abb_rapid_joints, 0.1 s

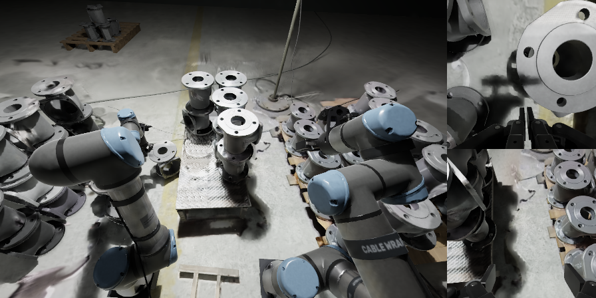R joints -71 -52 -111 -78 82 16, 369 -356 626, 48 2 -88, 2 -100 -2, 87. L joints -64 -114 -103 -53 90 17, 585 438 252, 0 0 -100, 14 -99 0, 6. Camera -52 -43 1112, 64 1 -77, 5 -100 3
T_ROB_R: MoveAbsJ [-70.9,-52.5,-111.0,-78.5,82.4,16.0], vmax, fine, tool0;
T_ROB_R: g_MoveTo 87.4;
T_ROB_L: MoveAbsJ [-64.5,-113.5,-103.0,-53.5,90.3,17.3], vmax, fine, tool0;
T_ROB_L: g_MoveTo 6.2;

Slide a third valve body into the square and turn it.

T_ROB_L: MoveAbsJ [-71.7,-121.4,-92.4,-56.0,90.2,30.9], vmax, fine, tool0;
T_ROB_L: g_MoveTo 6.9;
